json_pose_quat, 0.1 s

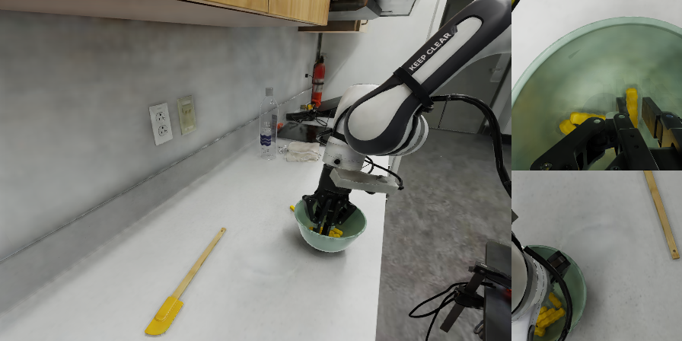R 536 78 41, 1 31 -95, 64 73 25, 21. Camera 362 540 456, 56 -68 -47, -77 -64 1
{"arm": {"position": [0.536, 0.078, 0.041], "rotation": [0.051, -0.337, -0.928, -0.151], "gripper": 0.021}}

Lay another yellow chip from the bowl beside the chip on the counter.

{"arm": {"position": [0.537, 0.081, 0.039], "rotation": [0.042, -0.325, -0.934, -0.143], "gripper": 0.020}}
